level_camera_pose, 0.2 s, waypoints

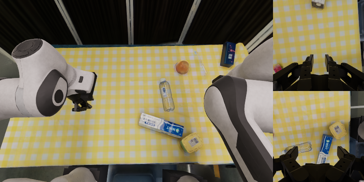R 270 545 169, -2 100 -1, -10 -1 -99, 85. L -193 613 202, 15 99 -6, -10 -5 -99, 27. Camera 843, 0 93 38, 100 0 0
R567636292498600499490499401085 L452653300515599494490495401027

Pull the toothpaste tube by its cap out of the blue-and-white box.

L457661301523597493488495401026
